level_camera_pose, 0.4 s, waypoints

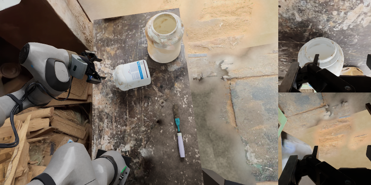R 482 447 42, 11 88 45, -97 0 24, 88. L -270 720 304, 40 90 19, -22 -10 97, 88. Camera 855, -13 96 25, 99 13 0
R620612260511588545403500524088 L433680326540590519478490597088

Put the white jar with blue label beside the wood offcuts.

L440696327539590518478490597088
